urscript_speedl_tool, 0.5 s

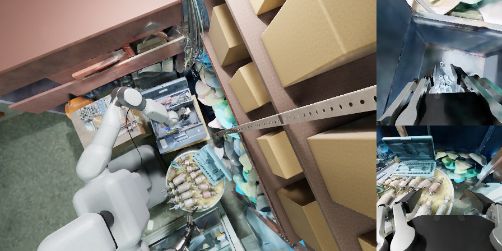R 90 1096 -469, 61 58 55, 65 3 -76, 100. L -8 1359 205, 33 91 24, 59 0 -81, 37. Camera 1230, 0 100 8, 100 0 0

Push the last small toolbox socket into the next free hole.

speedl(in_tool([0.000, 0.000, 0.000, 0.00, 0.00, 0.00]), a=5) # right
rq_move(0) # right
speedl(in_tool([0.000, 0.001, 0.001, 0.00, 0.00, 0.00]), a=5) # left
rq_move(160) # left
